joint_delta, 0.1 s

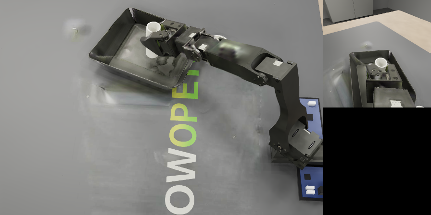R joints 40 24 2 2 4, 147 188 67, 56 68 -48, 79 -61 6, 21. Camera -215 148 557, 45 3 -89, 5 -100 -1

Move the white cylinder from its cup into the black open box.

R500529519475496486
